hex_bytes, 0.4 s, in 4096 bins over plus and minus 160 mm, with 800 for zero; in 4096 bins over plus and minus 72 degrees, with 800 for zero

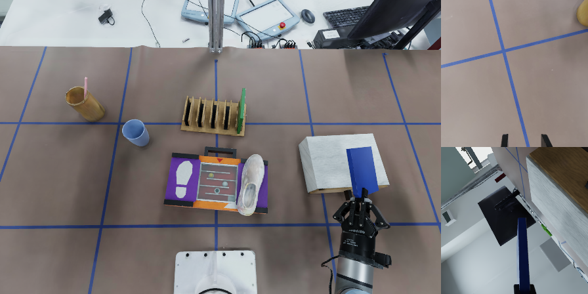R 399 603 92, 30 0 95, -54 82 17, 13. L -804 580 232, 4 100 8, 97 -2 -24, 42. Camera 820, 2 94 35, 100 -2 0

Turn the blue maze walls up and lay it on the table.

7418787E3801803A8AFFF80080080080080080086D
